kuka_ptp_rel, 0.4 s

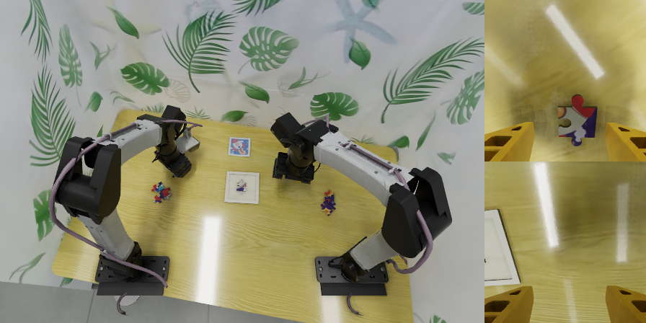R joints 35 93 69 -62 1 44, 249 -138 101, 7 5 -100, -16 -99 -6, 49. L joints -16 106 67 -48 0 24, 319 220 27, 5 -1 -100, -65 -76 -2, 49. Camera -91 11 844, 47 -1 -88, 0 -100 1

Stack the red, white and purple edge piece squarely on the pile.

R: PTP_REL {A1 -17.88, A2 -6.05, A3 -13.07, A4 3.84, A5 0.10, A6 -15.63}
R: GRIP(49.4)
L: PTP_REL {A1 -0.09, A2 -0.30, A3 -0.40, A4 0.30, A5 -0.10, A6 -0.08}
L: GRIP(49.7)
